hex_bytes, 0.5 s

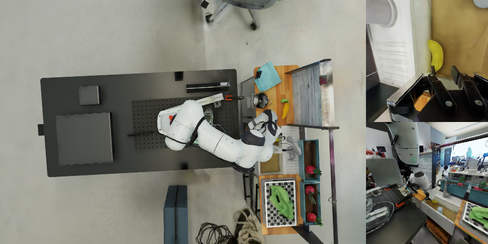R 578 2024 -149, 40 92 2, -92 40 -4, 33. Camera 2009, -1 100 -3, 100 1 0

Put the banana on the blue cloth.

8048149238157F68099D9
